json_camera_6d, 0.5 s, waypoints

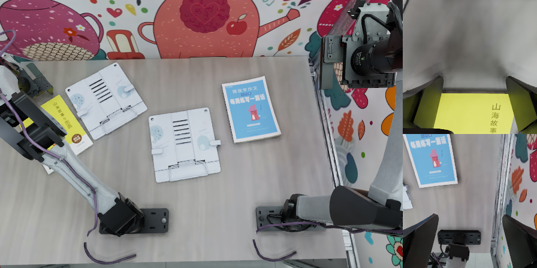R 305 -114 564, -1 -15 99, 100 -2 0, 87. L -577 -126 896, -26 1 96, 77 -60 22, 87. Camera 810, -1 -35 -94
{"right": {"position": [0.305, -0.114, 0.564], "rotation": [-0.024, -0.989, -0.147, 1.000, -0.025, 0.004], "gripper": 0.087}, "left": {"position": [-0.577, -0.126, 0.896], "rotation": [-0.581, -0.800, -0.151, 0.770, -0.600, 0.216], "gripper": 0.087}}

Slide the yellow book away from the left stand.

{"right": {"position": [0.305, -0.114, 0.564], "rotation": [-0.024, -0.989, -0.147, 1.000, -0.025, 0.004], "gripper": 0.087}, "left": {"position": [-0.542, -0.099, 0.886], "rotation": [-0.526, -0.844, -0.109, 0.822, -0.537, 0.191], "gripper": 0.087}}
